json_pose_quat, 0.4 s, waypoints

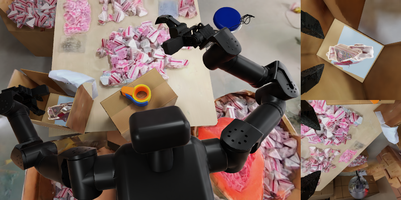R 546 -81 589, 56 55 -61, 64 19 75, 95. L 411 597 237, 3 -3 -100, -98 -18 -2, 65. Camera 3 27 1342, 30 -4 -95, -15 -99 0
{"right": {"position": [0.546, -0.081, 0.589], "rotation": [0.103, 0.474, 0.764, 0.427], "gripper": 0.095}, "left": {"position": [0.411, 0.597, 0.237], "rotation": [0.002, 0.769, -0.639, 0.019], "gripper": 0.065}}

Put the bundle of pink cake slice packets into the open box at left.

{"right": {"rotation": [0.104, 0.473, 0.763, 0.427], "gripper": 0.094}, "left": {"position": [0.420, 0.637, 0.336], "rotation": [-0.015, 0.784, -0.614, 0.086]}}
